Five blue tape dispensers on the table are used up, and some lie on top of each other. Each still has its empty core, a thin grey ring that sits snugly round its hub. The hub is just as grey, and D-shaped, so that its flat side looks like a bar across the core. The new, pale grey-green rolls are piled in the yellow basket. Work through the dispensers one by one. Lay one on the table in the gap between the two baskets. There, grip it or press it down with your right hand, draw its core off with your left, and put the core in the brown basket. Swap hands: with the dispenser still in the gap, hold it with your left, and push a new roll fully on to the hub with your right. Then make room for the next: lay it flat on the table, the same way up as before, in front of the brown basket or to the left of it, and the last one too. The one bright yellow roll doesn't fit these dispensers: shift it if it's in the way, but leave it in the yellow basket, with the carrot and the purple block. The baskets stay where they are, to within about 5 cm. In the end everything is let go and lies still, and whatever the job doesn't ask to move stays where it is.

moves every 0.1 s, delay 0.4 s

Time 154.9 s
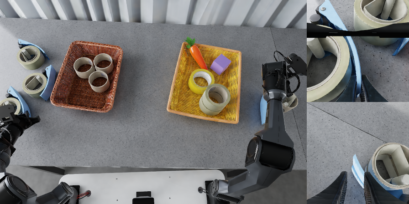C567 R634679347559576528545499410027 L383708319480565573596497529007

R512514496498507504500 L501489499
R505517496499505503500 L500487499
R502515497500504503500 L499488498
R500515497500502502500 L499490498
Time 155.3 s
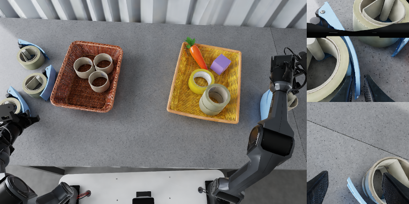C567 R646683349559579518531498405064 L383706320481566573596497528015

R499514497 L498492498
R499513497 L497493498
R499511496 L496494498
R500509496 L496495499
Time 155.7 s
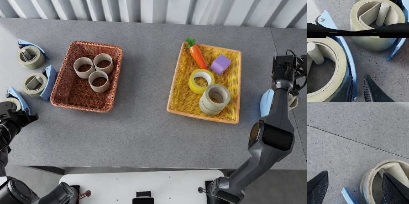C567 R647688349558580515527498404064 L384703320482566573596496527015

R500507496 L495495499
R500506496 L495495499500497501500
R500508495 L495495499500497501500
R500507495 L494496498500497502500
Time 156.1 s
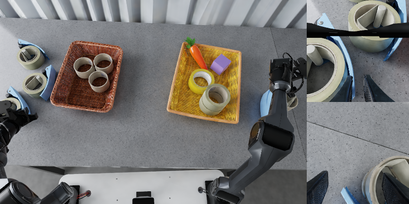C567 R647692349558580515528499404064 L384701320483566573596496526015

R500504495 L494497498500497502500
R500501495 L493498498500497502500
R500500495 L493498499501496502500
R500499495 L493498499501496502500
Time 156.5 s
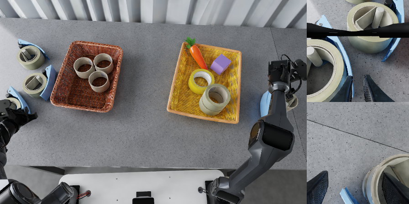C567 R647694349558580516528499404064 L385700320484566573597495526015

R500499495 L492498498500496502500
R500498496 L493500498500496501500
R500498497 L495500499500497501500
R500497498 L496500499
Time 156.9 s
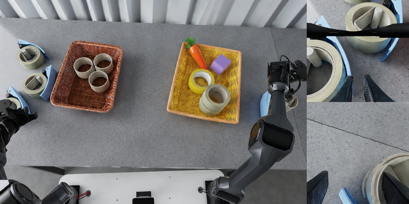C567 R647695349558580515528499404064 L385699320484566573597495525015

R500497498 L498501499
R499498499
hold
hold
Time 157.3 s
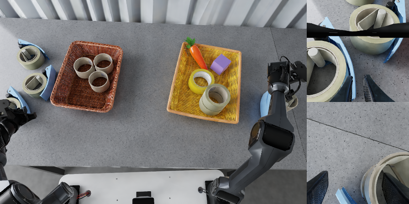C567 R647695348558580515527498404064 L383699320481566573596497527015

hold
hold
hold
hold
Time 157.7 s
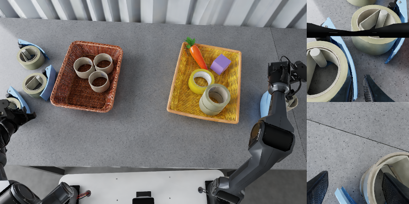C567 R647695348558580515527498404064 L383699320481565573596497528015

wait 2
R501500500500500500468 L509497502500504500540
R500500500500500500468 L518494503500508501540
R501495501500500499482 L525492505500511500540
R501492502501500499488 L529493505499513500540
R498486501501497499488 L530493506499513499533
R495481502501494499488 L529492506499513500516
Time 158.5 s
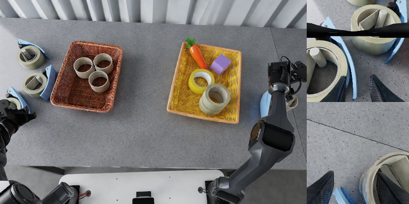C567 R647695348558580514527498404045 L384698320482565574596497526050

R482479502502487498490 L528491507500512500500
R469479502502482498490 L528491507500512500500
R459483503502478498490 L528491507500512500500
R456487505502476499490 L528491507500512500500
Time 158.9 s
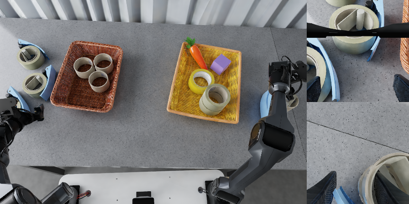C567 R647693347558580514527497404045 L392697321490566574599497515094

R455489506502476499490 L528492507499512500500
R455490507503476499490 L528492507499512499500
R454490507503477500490 L528493507499511499500
R454491507503477500490 L527493507499511500500
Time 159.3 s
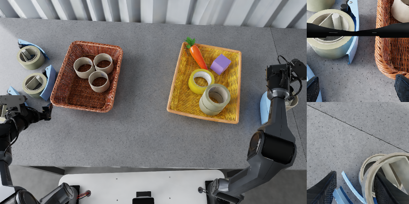C567 R637687345555579527546497411045 L401695323501566575600498501096

R453492508503477500490 L527494506499511500500
R453493508503477500490 L527494506499511500500
R452493509503477500490 L527495507499511499500
R452493509503477501490 L527495507499511499500
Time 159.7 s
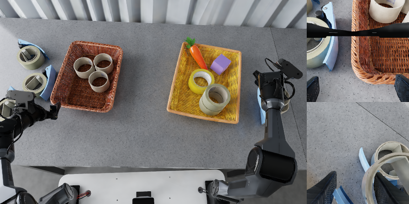C567 R623683344548579539566498425045 L410693325510567573599498488096

R451493509503477501490 L527496507498511499500
R451493509503477501490 L527497507498511500500
R450493509504477501490 L527497507498511500500
R450493510504477502490 L527497507498511500500
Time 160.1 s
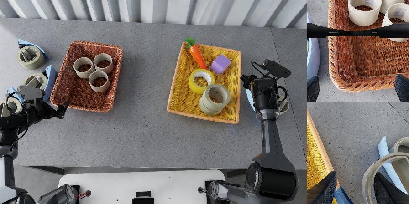C567 R610680343539578549580498440044 L417691327517568572597499477096

R449493510504477502490 L527497507498511499500
R449493510504477502490 L527497507498511499500
R448493510504477503490 L527497506498511499500
R448493510504477503490 L527496506498510500500
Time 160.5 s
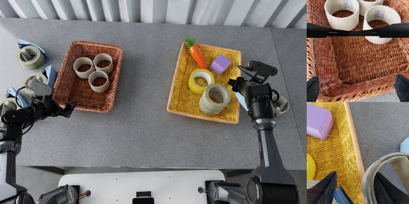C567 R596677341527578557592498460044 L425690329526569568594499465096

R447493510504477503490 L527496506498510500500
R447493509504478504490 L527496506498510500500
R446492509503478504490 L527497506498511500500
R446490509503478504490 L527497506499511500500
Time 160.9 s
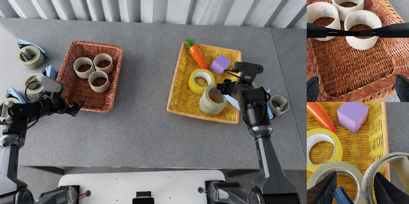C567 R580674340510577562599498486044 L435689331535570562588499452096

R445488509504478505490 L528496506499510500500
R445488509504478505490 L528496506499510500500
R444489509504478506490 L527495506499510500500
R444490509503478506490 L527495506499510500500
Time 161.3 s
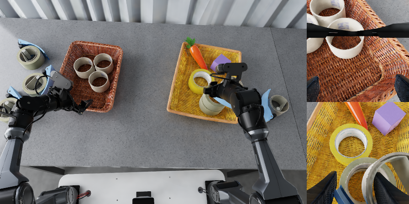C567 R565672339496578563600498509044 L443688333541571557581499442096

R443492510502478506490 L527495505499510500500
R442492510502478506490 L528495505499511500500
R441492509502478507490 L528495505499511499500
R441491508502478507490 L528495505499510499500
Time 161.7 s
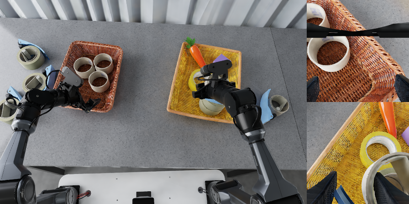C567 R553669337482576562595498530044 L450688334546572552575500434096

R440491508501478508490 L528495505500511500500
R440490508501478508490 L528495505500511500500
R439491507501478508490 L528495504500511500500
R439492506501477509490 L528495504500511500500
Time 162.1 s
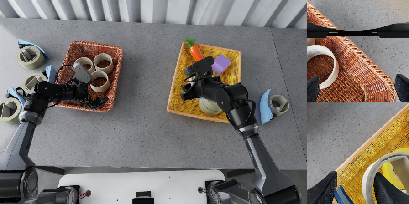C567 R537667336466576555584498554044 L459687337552573544565499424096

R438494505501477509490 L528495504501511500500
R439495504500476510490 L528495504501511500500
R453495503500484510490 L520495502501508500500
R457497502500484510490 L518495501501508500500
